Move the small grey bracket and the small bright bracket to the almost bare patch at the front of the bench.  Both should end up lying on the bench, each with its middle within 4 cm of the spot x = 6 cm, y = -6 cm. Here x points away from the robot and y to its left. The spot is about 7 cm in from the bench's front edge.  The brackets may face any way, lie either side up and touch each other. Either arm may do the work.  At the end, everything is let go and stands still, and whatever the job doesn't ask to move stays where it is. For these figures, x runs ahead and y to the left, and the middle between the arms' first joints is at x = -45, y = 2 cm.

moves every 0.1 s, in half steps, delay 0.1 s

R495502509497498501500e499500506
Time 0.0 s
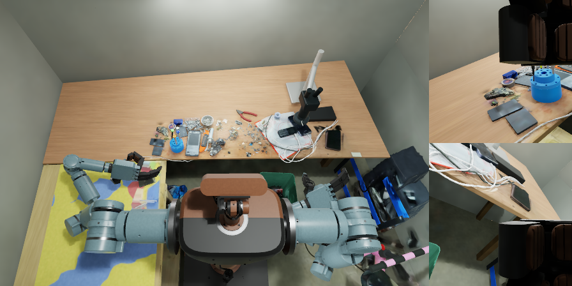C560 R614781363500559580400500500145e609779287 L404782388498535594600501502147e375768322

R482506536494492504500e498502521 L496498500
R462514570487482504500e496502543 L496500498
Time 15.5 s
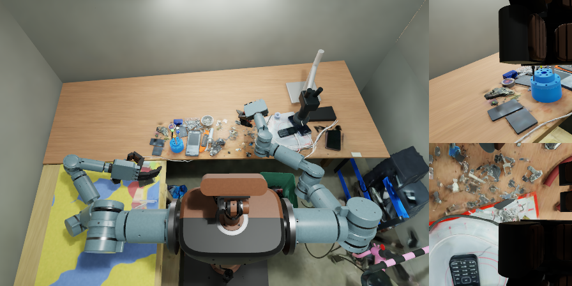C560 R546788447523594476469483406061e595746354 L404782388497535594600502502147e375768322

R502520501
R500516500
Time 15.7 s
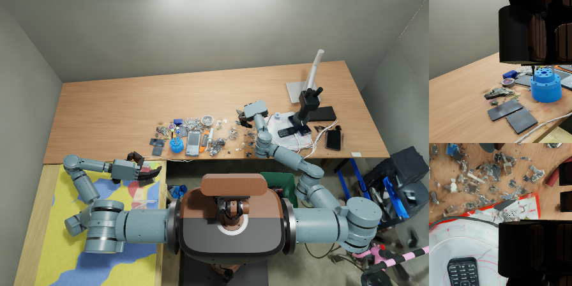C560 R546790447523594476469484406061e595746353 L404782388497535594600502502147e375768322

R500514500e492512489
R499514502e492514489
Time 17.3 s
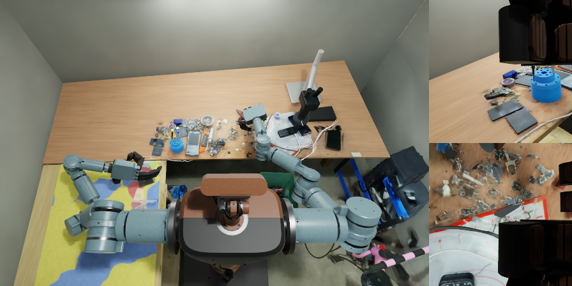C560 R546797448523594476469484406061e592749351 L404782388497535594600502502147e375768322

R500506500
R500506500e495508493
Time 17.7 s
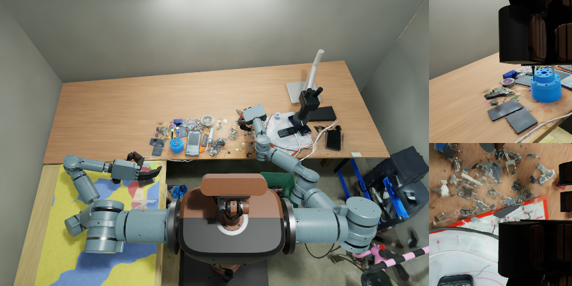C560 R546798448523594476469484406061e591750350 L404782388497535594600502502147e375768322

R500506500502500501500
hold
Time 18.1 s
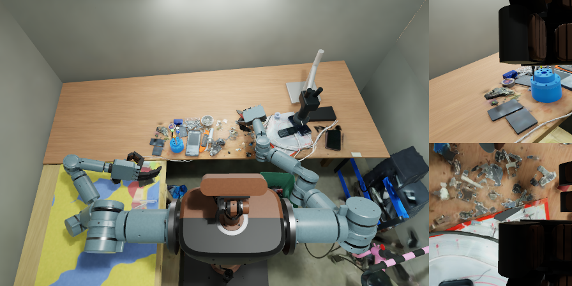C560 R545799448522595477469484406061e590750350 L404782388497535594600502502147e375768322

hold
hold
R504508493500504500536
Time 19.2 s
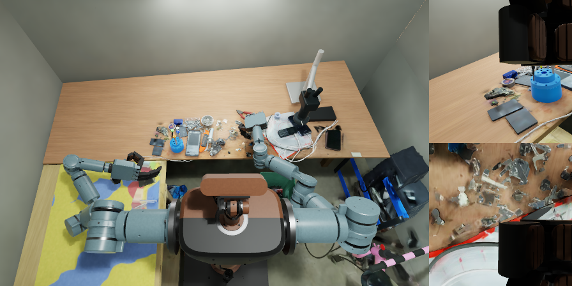C560 R548806442521594474460484410094e589754346 L404782388497535594600502502147e375768322

R503506499
R501506498
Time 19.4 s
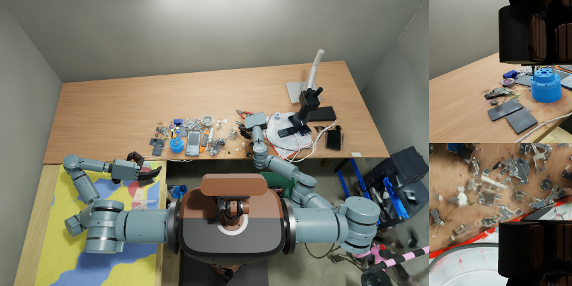C560 R548807442521594474460484410094e589754346 L404782388497535594600502502147e375768322

R500504500
R500504500
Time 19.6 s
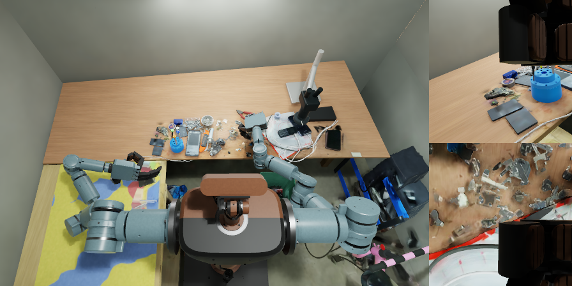C560 R548807442520595475460485410094e589754346 L404782388497535594600502502147e375768322

hold
R496502498
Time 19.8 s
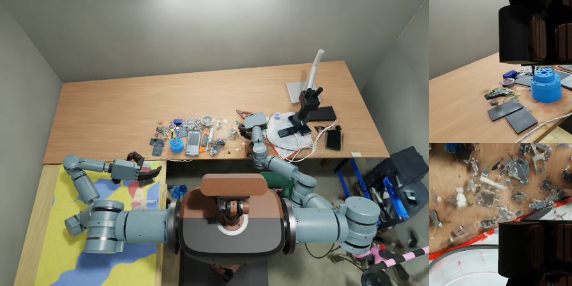C560 R548807443520595475460485410094e589754346 L404782388497535594600502502147e375768322

R491502495
R481500493500502500500
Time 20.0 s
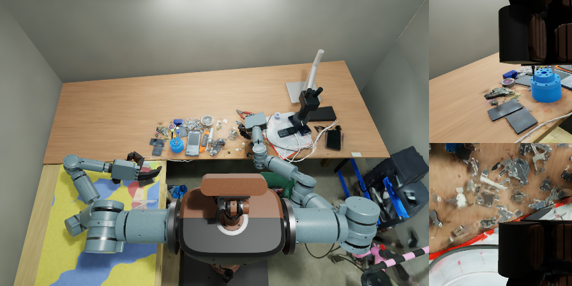C560 R547807443521595475460485410094e588754346 L404782388497535594600502502147e375768322

R476500490
R473500486499502502500
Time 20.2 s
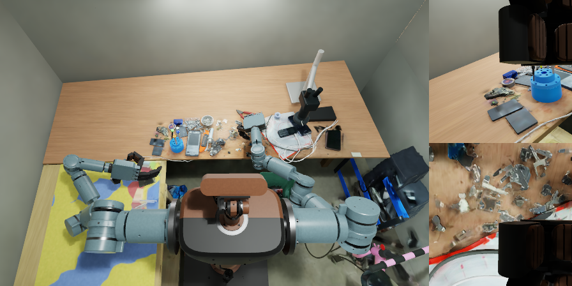C560 R545807442521595475459485410095e586753345 L404782388497535594600502502147e375768322

R476500486499504502500
R474502485
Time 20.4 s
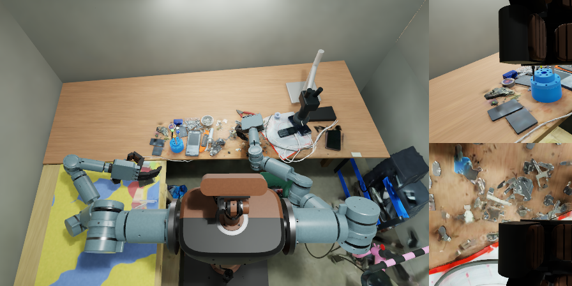C560 R543807440520595475458485410096e584753345 L404782388497535594600502502147e375768322

R475502483500502500500
R482500486
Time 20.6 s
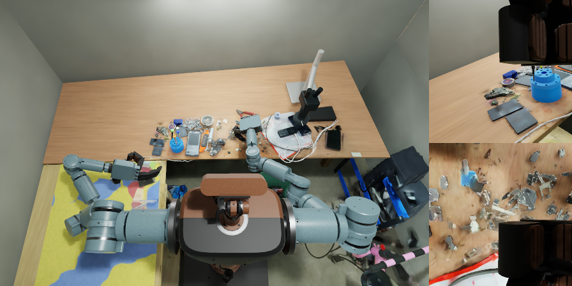C560 R540807439520595475457485411097e581753344 L404782388497535594600502502147e375768322

R481500488
R478502486
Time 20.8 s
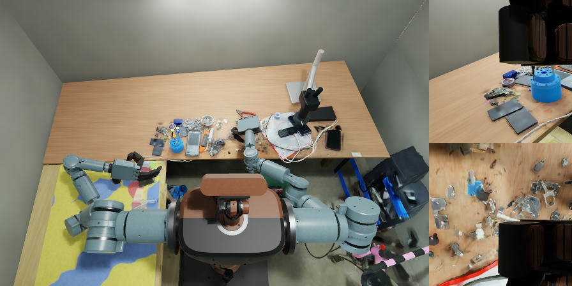C560 R538807438520595474457485411097e580752343 L404782388497535594600502502147e375768322

R481502488
R482502486500502500500
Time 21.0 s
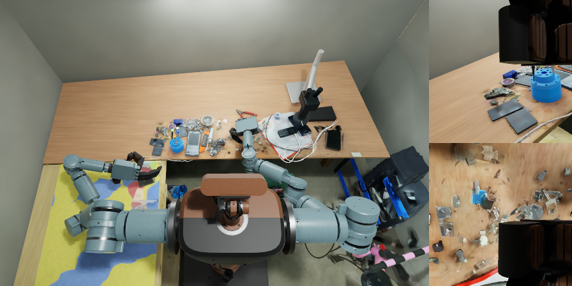C560 R536807436520595475457485411098e578752342 L404782388497535594600502502147e375768322

R479500485e485488499
R480500486e490490502
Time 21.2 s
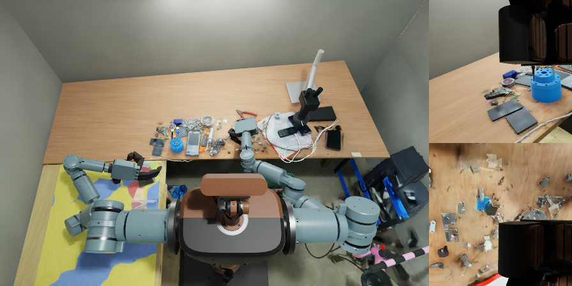C560 R534807435519595474456485411098e576752342 L404782388497535594600502502147e375768322

R488500483500502500500
R491500478
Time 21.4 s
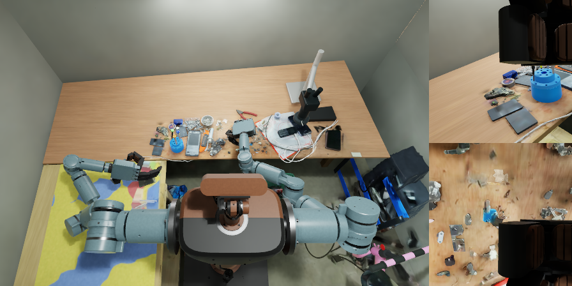C560 R532807433519595474456485411098e576751342 L404782388497535594600502502147e375768322

R499502475500504500500
R507502477
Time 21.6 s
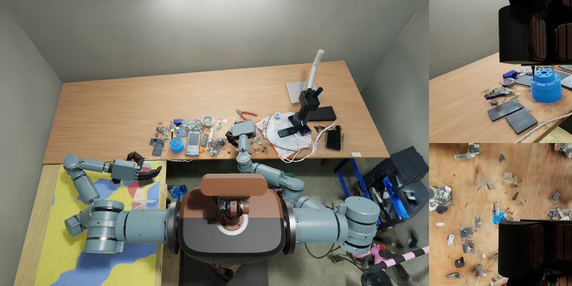C560 R532807431519595474455485412099e576752341 L404782388497535594600502502147e375768322

R510502476
R510504476
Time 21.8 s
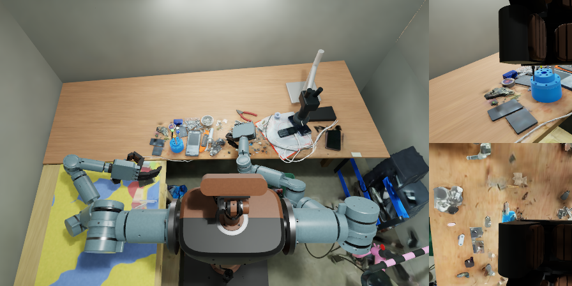C560 R532807428518595474454485412098e578754341 L404782388497535594600502502147e375768322

R503504472498504499500e516504504
R498502472e505500503
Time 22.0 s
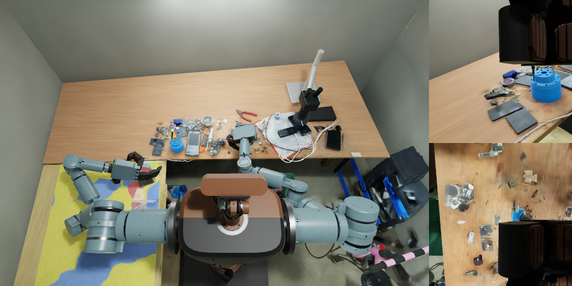C560 R533807425518595474453485413099e580755341 L404782388497535594600502502147e375768322

R498500481500502500500
R495502479500504500500
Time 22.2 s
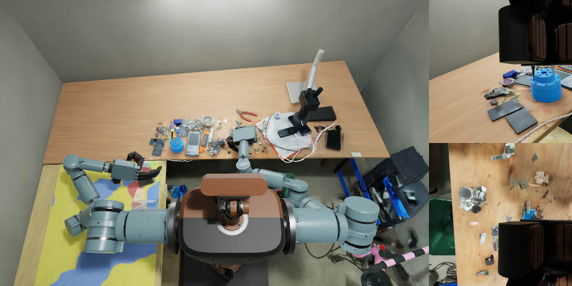C560 R532807423518595473452485413100e581755341 L404782388497535594600502502147e375768322

R490502475
R489502474500504500500
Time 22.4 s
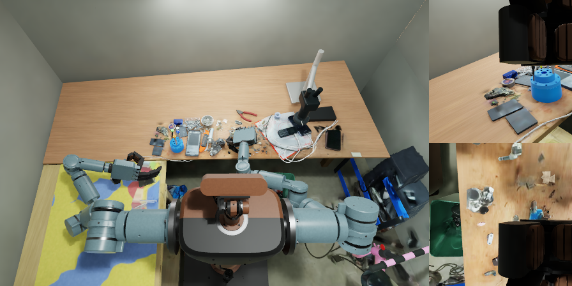C560 R532807421518595473451485414100e580756340 L404782388497535594600502502147e375768322

R493502483
R493502483
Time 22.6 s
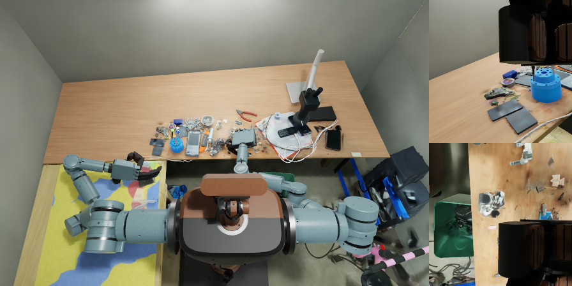C560 R532807419517595473450485415100e579757339 L404782388497535594600502502147e375768322

R492502476
R489502472e504502502
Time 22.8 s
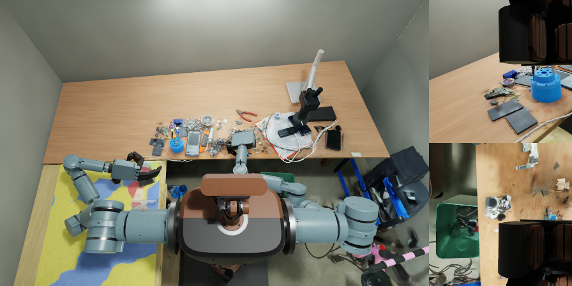C560 R531807416517595473449485415100e579757338 L404782388497535594600502502147e375768322

R493502483e504498506
R497500483500496500500
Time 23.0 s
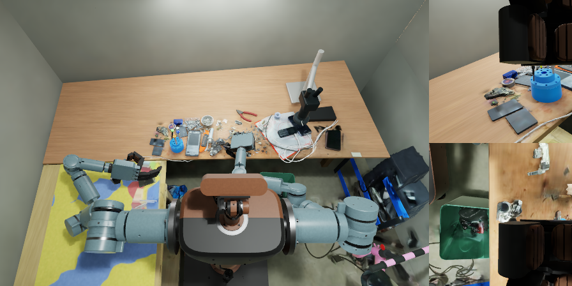C560 R529808414517595473449485415101e579757338 L404782388497535594600502502147e375768322

R499500475500494500500
R501502485
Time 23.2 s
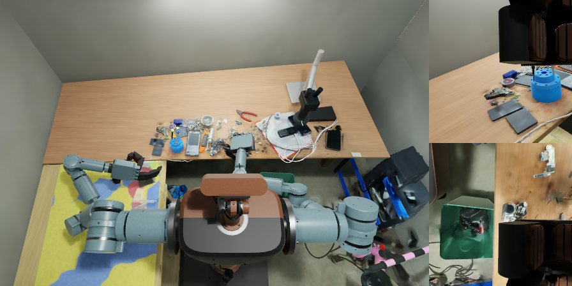C560 R529807412517595474451485414100e580758338 L404782388497535594600502502147e375768322

R503502490
R504502488500496500500
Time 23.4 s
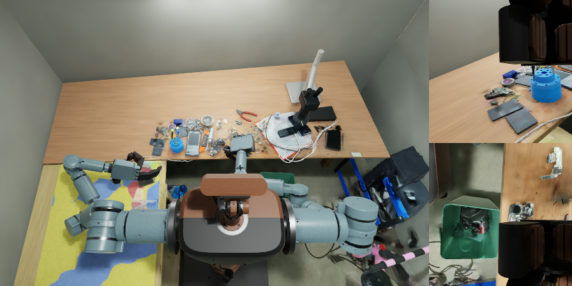C560 R529807410518595474452485413100e582759338 L404782388497535594600502502147e375768322

R504486493
R503470499
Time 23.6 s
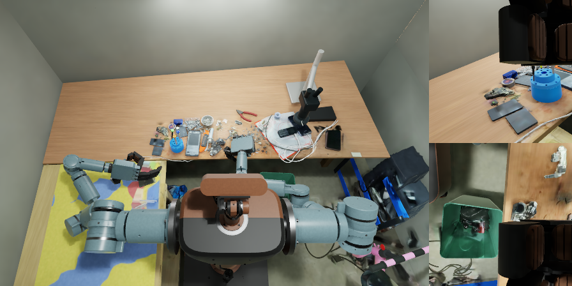C560 R529808409518595474453485413100e583759338 L404782388497535594600502502147e375768322

R498464508504490506500
R498464517509478509500
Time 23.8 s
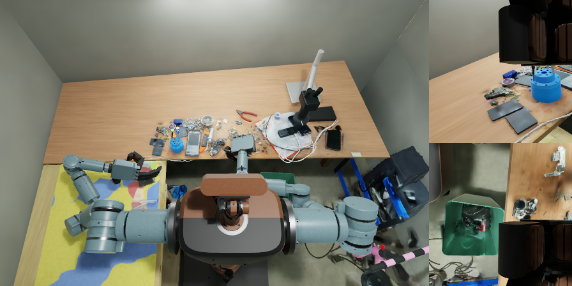C560 R529804408518595474455484412096e585760339 L404782388497535594600502502147e375768322

R506454528511474510515
R507442535511476510514
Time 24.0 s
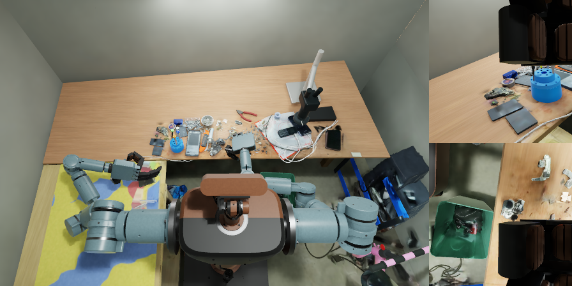C560 R529802410517596478462486409096e590760340 L404782388497535594600502502147e375768322

R506434537511476510524
R504434536511474510519
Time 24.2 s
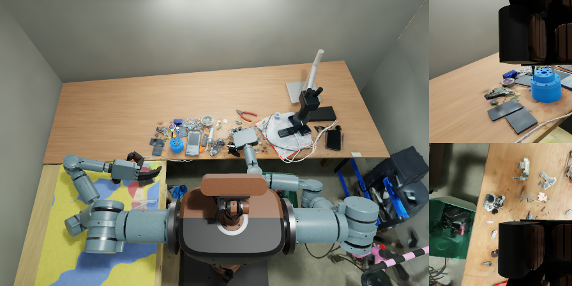C560 R529796413515597483471488405108e597759343 L404782388497535594600502502147e375768322

R505446530511476510525
R505458525511476510518
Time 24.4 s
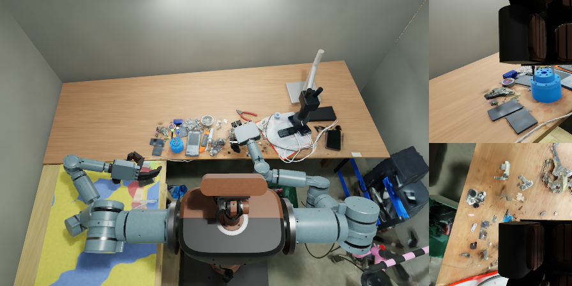C560 R529787417513599489484492402130e605757346 L404782388497535594600502502147e375768322

R504480513506486505508e538486510
R506494505
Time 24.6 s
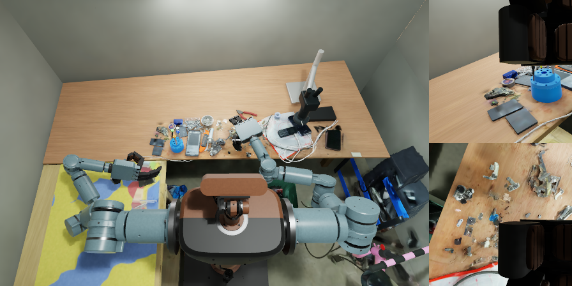C560 R530784420510599493492494400142e610756347 L404782388497535594600502502147e375768322

hold
R502502501
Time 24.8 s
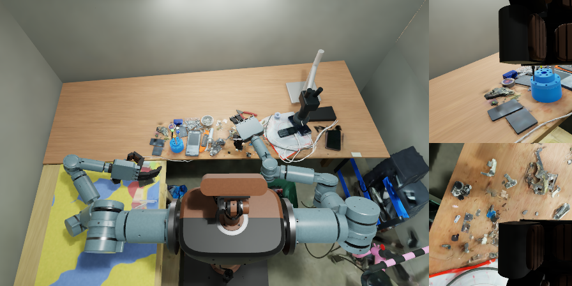C560 R530783420510599494492495400142e611755348 L404782388497535594600502502147e375768322

R500500500
R500500500
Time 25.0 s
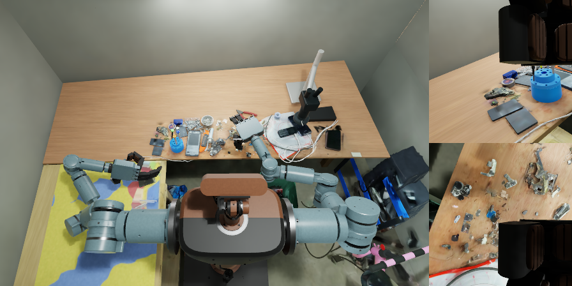C560 R530783420510599494492495400142e611755348 L404782388497535594600502502147e375768322

hold
hold
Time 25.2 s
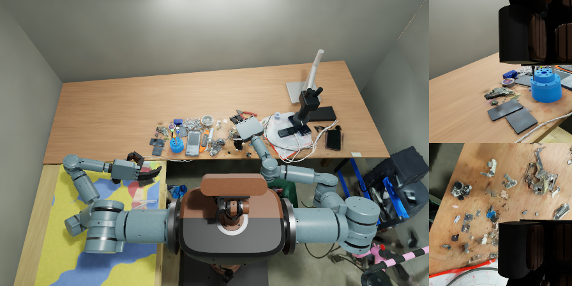C560 R530783420510599494492495400142e611755348 L404782388497535594600502502147e375768322

hold
hold
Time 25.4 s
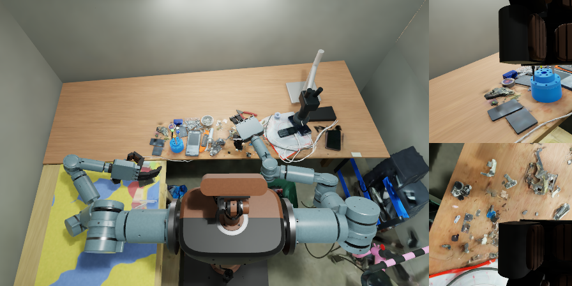C560 R530783420510599494492495400142e611755348 L404782388497535594600502502147e375768322

hold
hold
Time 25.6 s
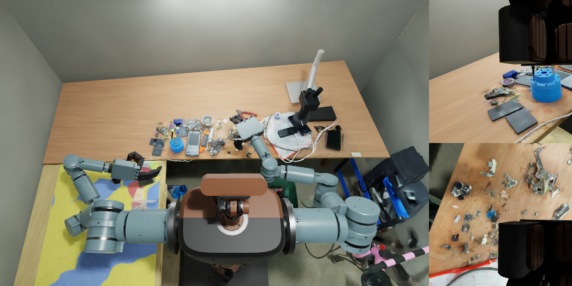C560 R530783420510599494492495400142e611755348 L404782388497535594600502502147e375768322

hold
hold
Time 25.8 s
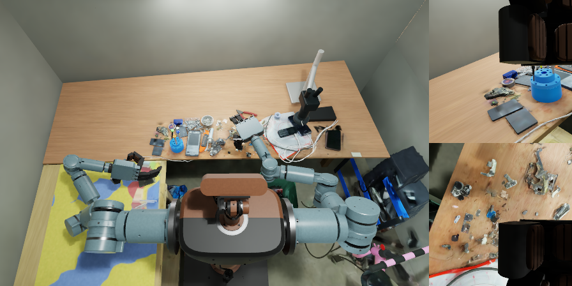C560 R530783420510599494492495400142e611755348 L404782388497535594600502502147e375768322

hold
hold
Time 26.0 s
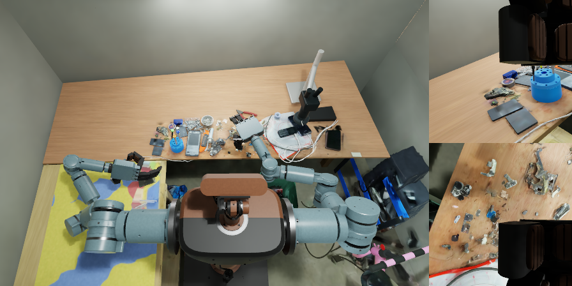C560 R530783420510599494492495400142e611755348 L404782388497535594600502502147e375768322

done
